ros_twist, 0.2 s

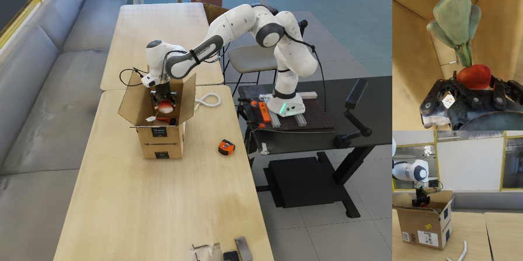R 673 156 238, -7 10 -99, -95 28 10, 72. Camera 578 1097 1104, -4 -67 -74, -100 6 0

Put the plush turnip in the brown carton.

twist: {linear: {x: 0.016, y: 0.004, z: -0.130}, angular: {x: -0.02, y: 0.00, z: 0.12}}
gripper: {position: 0.032}
